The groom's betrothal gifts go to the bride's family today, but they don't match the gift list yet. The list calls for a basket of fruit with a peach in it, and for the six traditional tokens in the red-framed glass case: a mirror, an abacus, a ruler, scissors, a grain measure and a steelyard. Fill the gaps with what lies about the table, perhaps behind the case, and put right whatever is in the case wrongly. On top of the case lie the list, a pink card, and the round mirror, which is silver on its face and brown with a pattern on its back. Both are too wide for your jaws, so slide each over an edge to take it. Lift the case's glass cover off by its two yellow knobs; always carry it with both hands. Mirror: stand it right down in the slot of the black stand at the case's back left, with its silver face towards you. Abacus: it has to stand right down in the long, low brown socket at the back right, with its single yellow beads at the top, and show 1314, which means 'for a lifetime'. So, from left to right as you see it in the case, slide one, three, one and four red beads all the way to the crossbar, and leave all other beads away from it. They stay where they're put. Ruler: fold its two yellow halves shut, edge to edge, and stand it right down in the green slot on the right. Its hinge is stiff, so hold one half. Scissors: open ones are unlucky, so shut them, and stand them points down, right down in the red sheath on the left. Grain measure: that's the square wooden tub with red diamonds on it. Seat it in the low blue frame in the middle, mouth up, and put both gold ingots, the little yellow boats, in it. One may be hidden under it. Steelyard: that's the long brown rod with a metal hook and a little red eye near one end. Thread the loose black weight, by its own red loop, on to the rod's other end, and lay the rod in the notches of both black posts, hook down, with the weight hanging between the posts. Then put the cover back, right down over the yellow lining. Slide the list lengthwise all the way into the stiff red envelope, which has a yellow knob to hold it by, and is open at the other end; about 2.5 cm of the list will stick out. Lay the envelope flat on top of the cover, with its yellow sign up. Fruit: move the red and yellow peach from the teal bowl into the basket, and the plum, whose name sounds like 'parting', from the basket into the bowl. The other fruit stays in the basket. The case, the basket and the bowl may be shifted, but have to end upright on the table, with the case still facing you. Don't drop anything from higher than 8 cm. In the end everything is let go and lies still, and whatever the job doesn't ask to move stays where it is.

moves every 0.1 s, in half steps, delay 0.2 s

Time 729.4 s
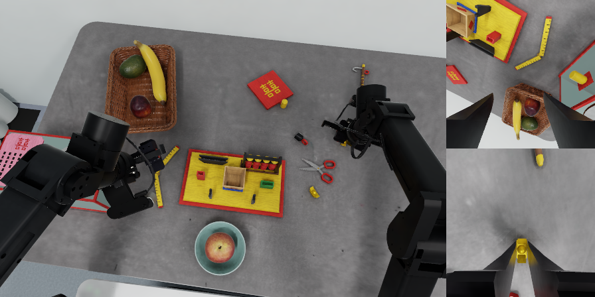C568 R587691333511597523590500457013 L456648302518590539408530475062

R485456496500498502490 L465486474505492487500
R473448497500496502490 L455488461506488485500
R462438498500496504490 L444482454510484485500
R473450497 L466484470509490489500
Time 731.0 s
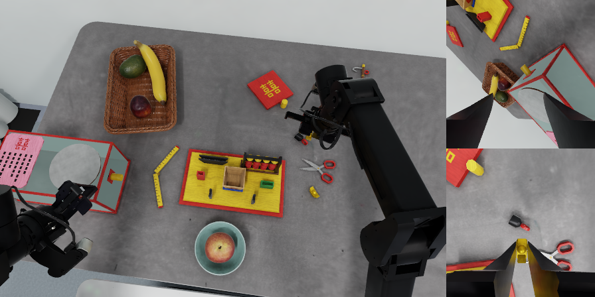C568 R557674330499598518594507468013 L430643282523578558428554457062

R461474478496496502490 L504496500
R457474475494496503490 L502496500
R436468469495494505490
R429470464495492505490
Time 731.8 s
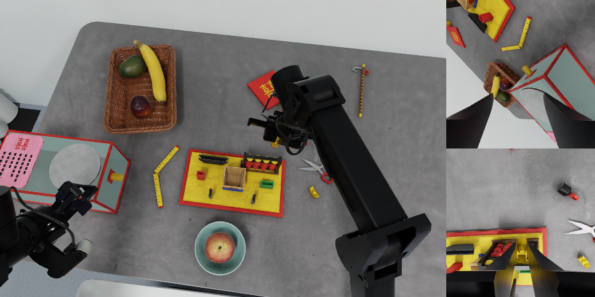C568 R530667322491599512597511477013 L431642282524577559428555458062

R442476454492494503490
R442482454494494503490
R444492450492492503490
R450494451492494503490
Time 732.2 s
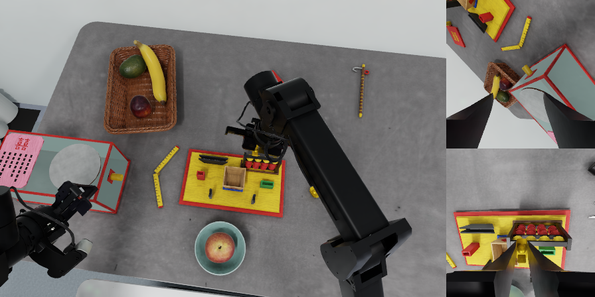C568 R517665314488599507597513482013 L431642282524577559428555458062

R470486469
R483496478500498500490
R490504483
R488508483500498500490
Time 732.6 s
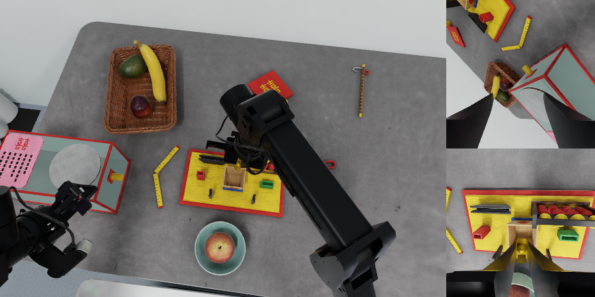C568 R508667307486599501598514485013 L431642282524577559428555458062

R488502487
R495494493
R502494498
R506494499
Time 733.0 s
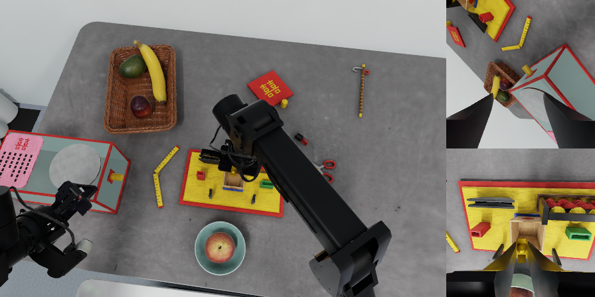C568 R505671304487599499598513486013 L431642282524577559428555458062

R506496499
R506496499
R506494501
R506494501
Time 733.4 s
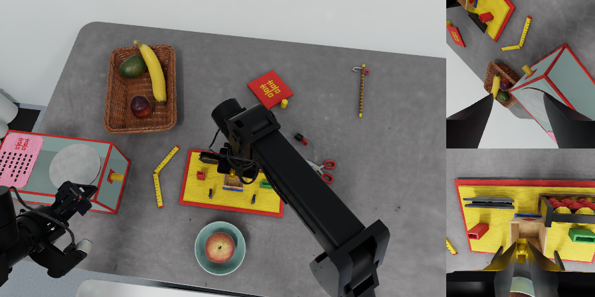C568 R505674303487599499598513486013 L431642282524577559428555458062

R506488501
R506484499
R506480499
R506480499
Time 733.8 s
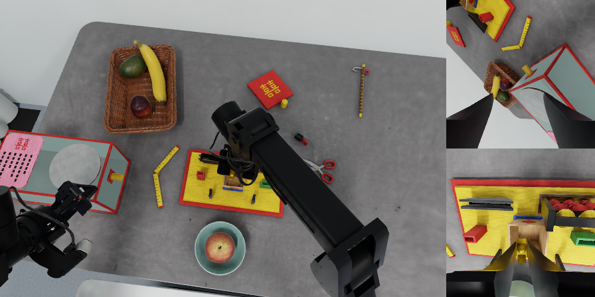C568 R504676304486599499598513486013 L431642282524577559428555458062

R506480499
R506480499
R506486499
R506492501
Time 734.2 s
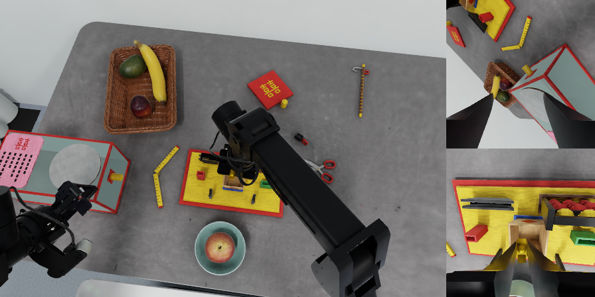C568 R505675303486599500598514486013 L431642282524577559428555458062

R504496502
R504496502
R502498502
hold
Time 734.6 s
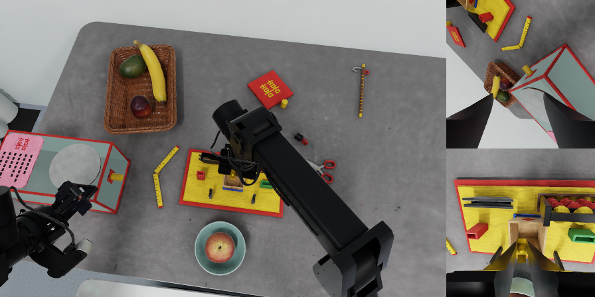C568 R505674303486599500598514486013 L431642282524577559428555458062

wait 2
R498502500502500502490
R496504498
R496504500
R496504498
R498518498
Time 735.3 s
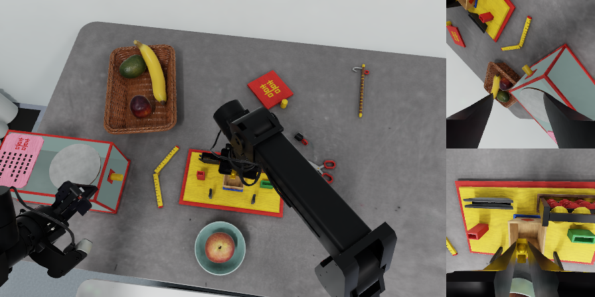C568 R505674304486599501598514486013 L431642282524577559428555458062

R498534498
R496538500
R496534502
R496524500
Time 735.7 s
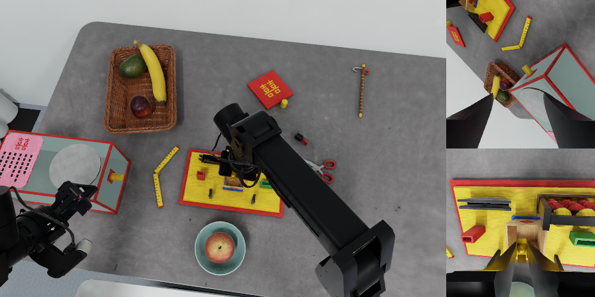C568 R505677303486599501598514486013 L431642282524577559428555458062

R498524498
R498526498
R498526498
R498518500
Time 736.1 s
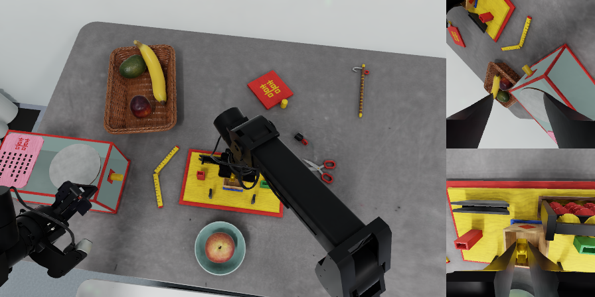C568 R505681304486599502598515486013 L431642282524577559428555458062

R498518500
R500524498
R500528496
R500528498
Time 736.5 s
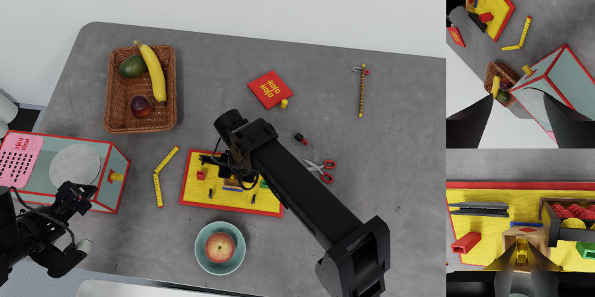C568 R505683304485599502598515486013 L431642282524577559428555458062

R500520498
R500514498
R500512498
R500512498
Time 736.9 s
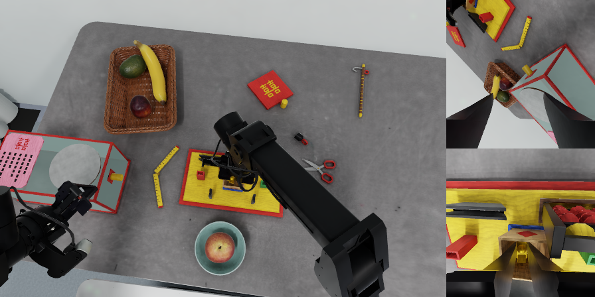C568 R505685304485599502598515486013 L431642282524577559428555458062

R500512498
R500512496
R500508496
R500504498
R500504498
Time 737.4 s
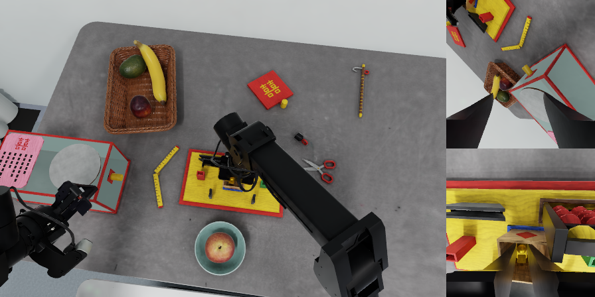C568 R505686304485599502598515486013 L431642282524577559428555458062

R500504498
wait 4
R500502498500500500514
hold
hold
R498494502502500500493
R498496502502500500493
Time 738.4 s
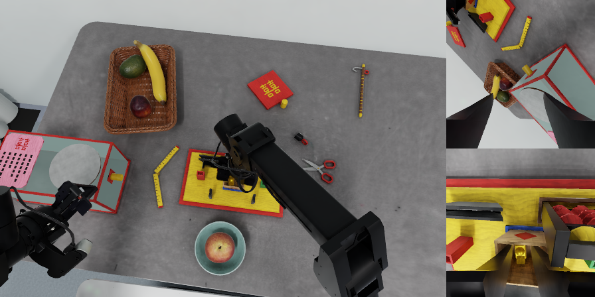C568 R505687303486599501598514486023 L431642282524577559428555458062

R498496502500500500495
R498496502
hold
hold
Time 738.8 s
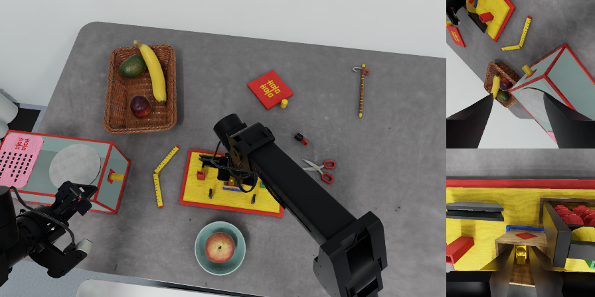C568 R505687303486599501598514486017 L431642282524577559428555458062

R506472499
R512446499500498500500
R530426503502492498517
R549416506504488498517
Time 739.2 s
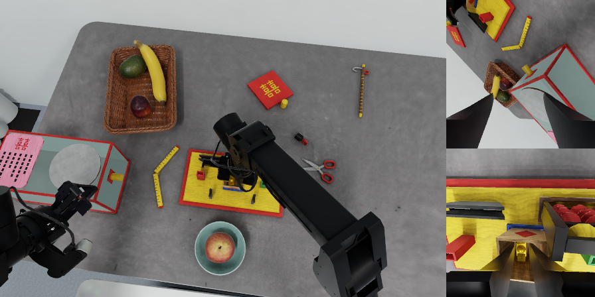C568 R505685303486599501598514486017 L431642282524577559428555458062

R565432507504484496510
R573448504503480494500
R571458504503478494500
R573464502503476494500
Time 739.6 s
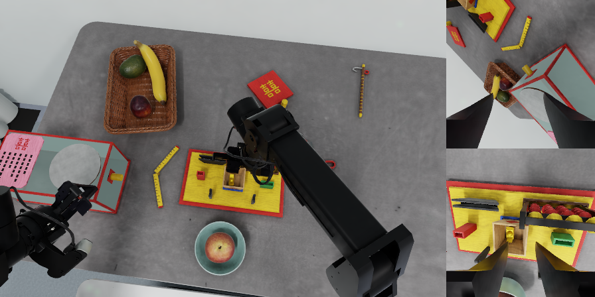C568 R513672304487599502599513493033 L431642282524577559428555458062

R576472497503474494500
R578476495503472494500
R579490491501472494500
R577502487501472494500
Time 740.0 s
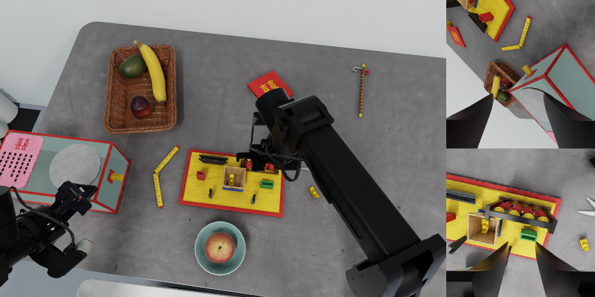C568 R525667305491600502599509506033 L431642282524577559428555458062

R577508489501472494500
R569516488504472496500
R567526486504474496500
R559530485502476498500
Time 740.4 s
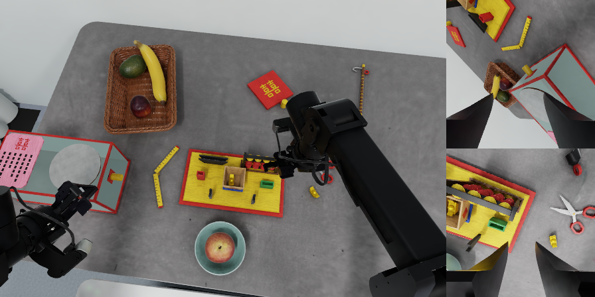C568 R542667302496600500597504524033 L431642282524577559428555458062

R538516496504484500500
R528514495504486500500
R525516493502486500500
R529520491500488500500
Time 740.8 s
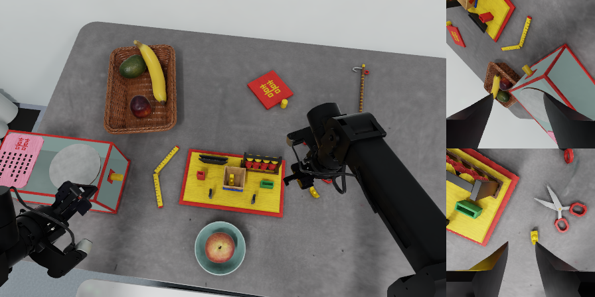C568 R552673299499600499594502535033 L431642282524577559428555458062

R525516493502490500500
R518508496504492502500
R514506496504492502500
R512506497502494502500
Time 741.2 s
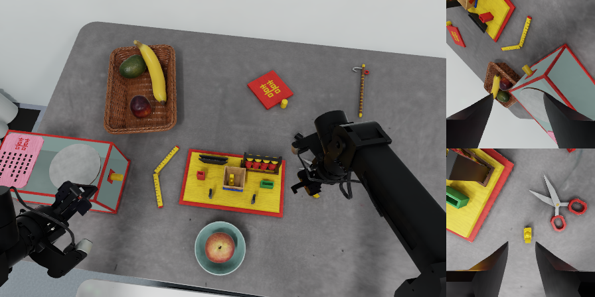C568 R557677296500600498591501541033 L431642282524577559428555458062

R510506497
R510504497502496502500
R510504497502496500500
R510504497
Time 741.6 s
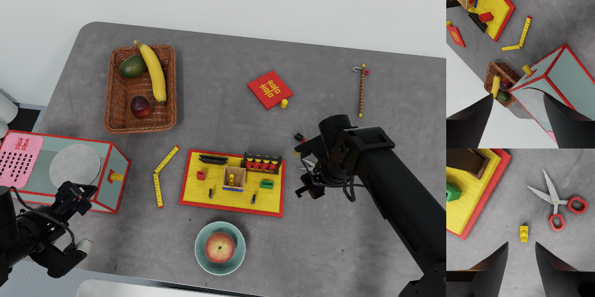C568 R559679295500600498590501545033 L431642282524577559428555458062

R506500499
R502496502
R500494502
R500494502
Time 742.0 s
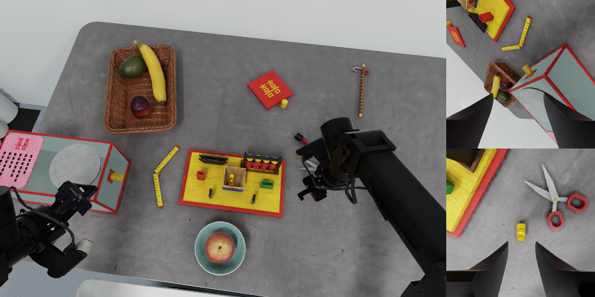C568 R560680295501600498589500546033 L431642282524577559428555458062

R500494502
R500494502
R498496502
hold
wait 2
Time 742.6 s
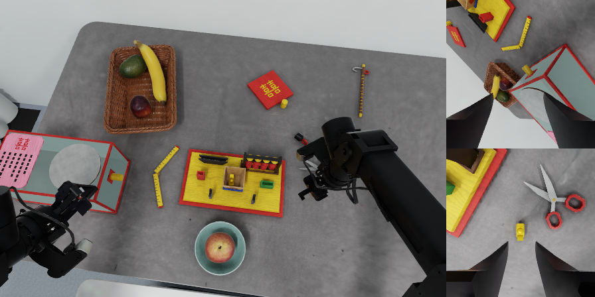C568 R561680295501600499589500546033 L431642282524577559428555458062

hold
R500520500
R500540500
R500544498
R500540500
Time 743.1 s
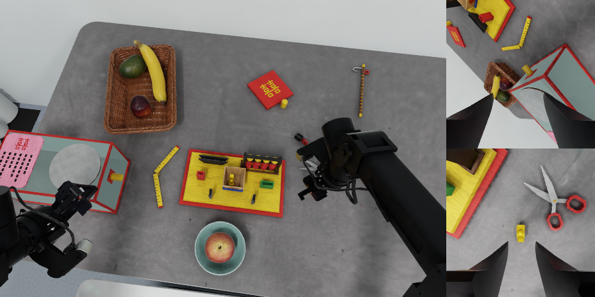C568 R560681295500600500589500546033 L431642282524577559428555458062

R498534500
R498532500
R500530498
R500530498
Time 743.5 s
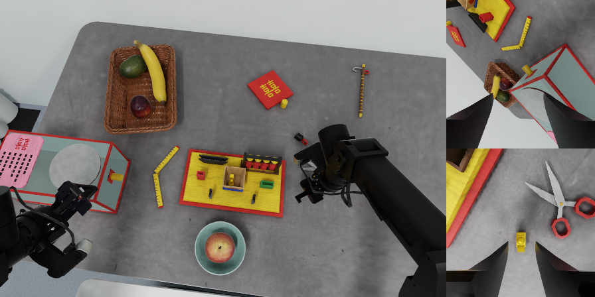C568 R560688295500600500589500546033 L431642282524577559428555458062

R500522498
R500512498
R500506498498500500473
R500506496498500500473
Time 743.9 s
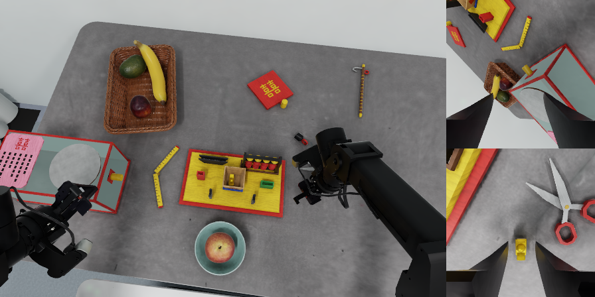C568 R560691295500600500589500546033 L431642282524577559428555458062

R500506496498500500485
R500508496498500500494
R500506496498500500494
R500506498498500500494
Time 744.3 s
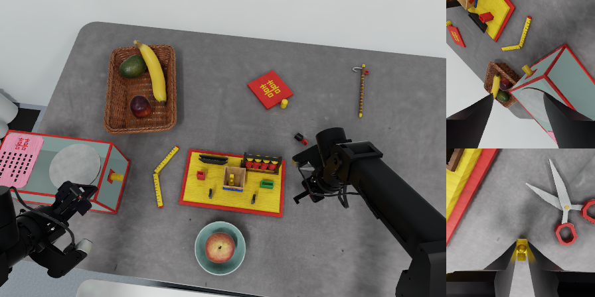C568 R560691295500600500589500546013 L431642282524577559428555458062

R500478498
R500452498
R500416498
R500392500
R471396511502510502490
R442412521500522504490
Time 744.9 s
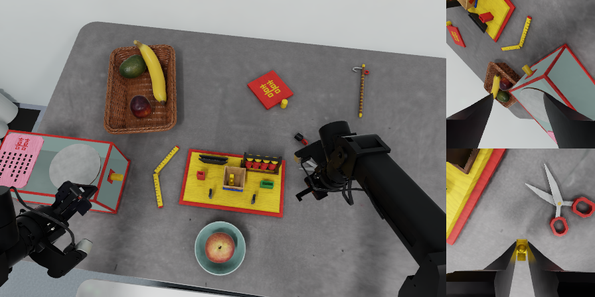C568 R560685295500600499589500546013 L431642282524577559428555458062

R422444523499528506490
R423470517497530506490
R431482516499528506490
R429482514501528506490
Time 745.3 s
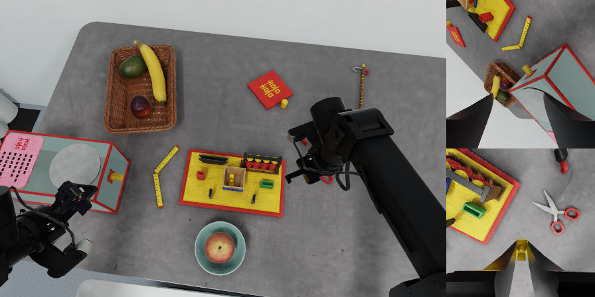C568 R550668301497600501593502536013 L431642282524577559428555458062

R427482512501528506490
R425482511499528506490
R424484507499528506490
R426484503497530506490
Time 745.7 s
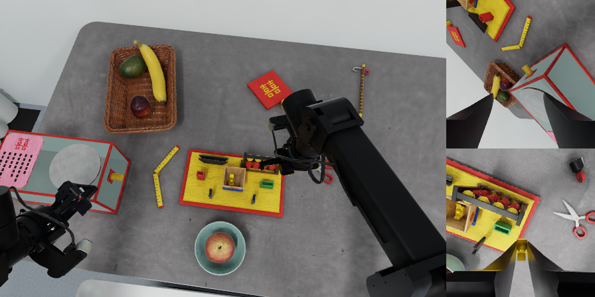C568 R536666304493600502598506521013 L431642282524577559428555458062

R426484501496528504490
R425490495496528504490
R426496490496528504490
R430500490496526504490
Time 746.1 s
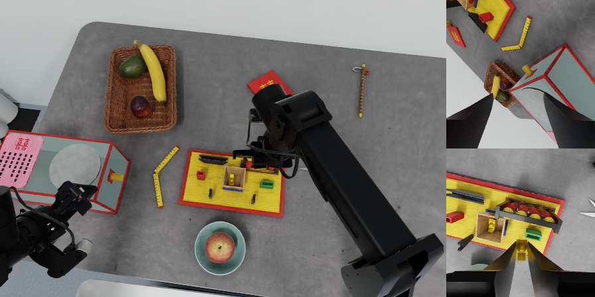C568 R521664305489599502599511505013 L431642282524577559428555458062

R459498495498518502490
R475512495498512500490
R482520498500510500490
R478526499500510500490
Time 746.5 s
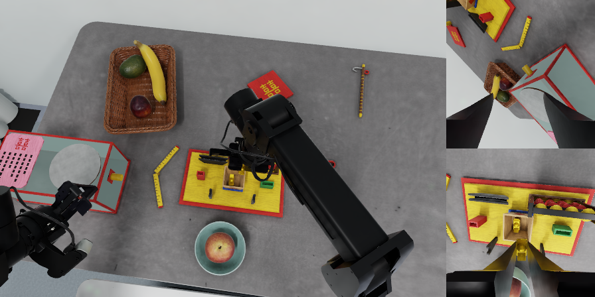C568 R510665303486599501599514493013 L431642282524577559428555458062

R480522498502508502490
R488514499
R494508503
R496502504
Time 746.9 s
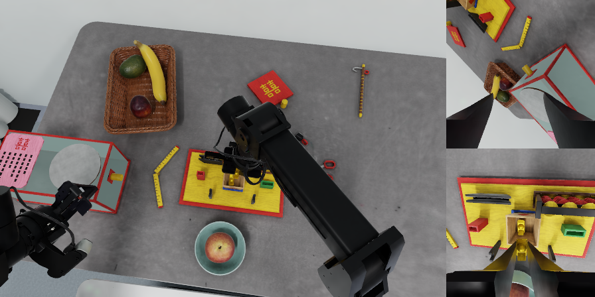C568 R507670302486599500598514488013 L431642282524577559428555458062

R496504502
R498504502
R498504502
R498500504
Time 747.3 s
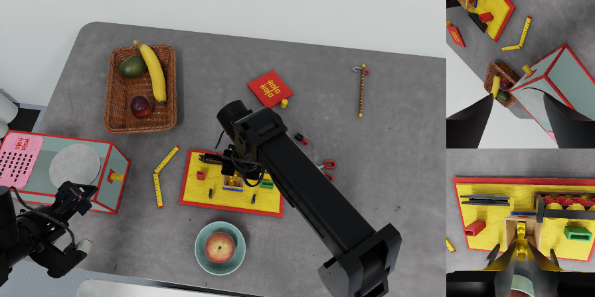C568 R506674302485599500598514487013 L431642282524577559428555458062

R498494504
R498490502
R498490502
R498490502
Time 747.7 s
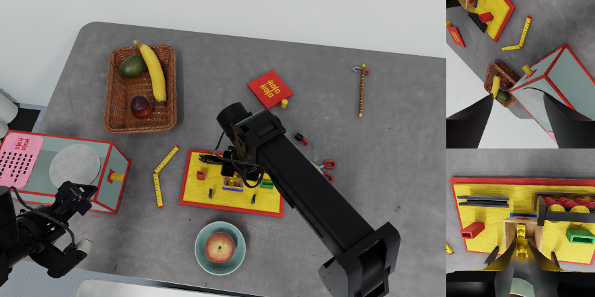C568 R506675302485599500598515487013 L431642282524577559428555458062

R498490502
R498490502
R500494504
R500496502
hold
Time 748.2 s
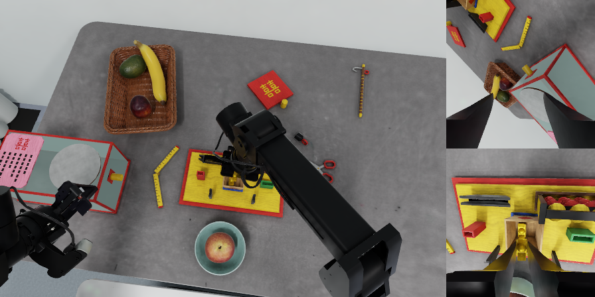C568 R506674302485599501598515487013 L431642282524577559428555458062

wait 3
R500502500
R498504498
R498518500
R498528500
R500524502
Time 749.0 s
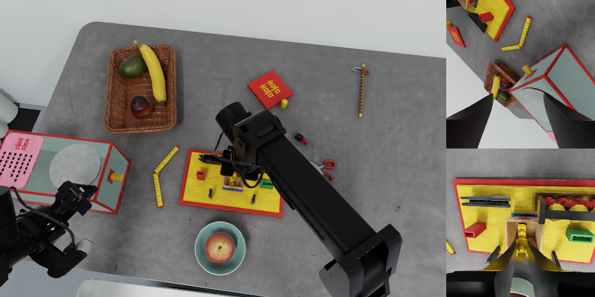C568 R506674303486599502598515487013 L431642282524577559428555458062

R498522502
R500522502
R500522502
R500516502
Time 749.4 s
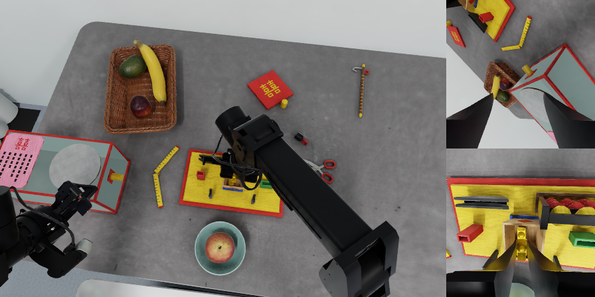C568 R506678302485599502598515487013 L431642282524577559428555458062

R500516502
R500520500
R500522502
R500520502
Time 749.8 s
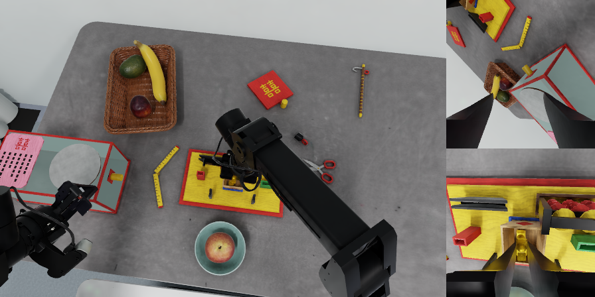C568 R506680303485599502598515487013 L431642282524577559428555458062

R502516500
R502514500
R502512500
R502510500
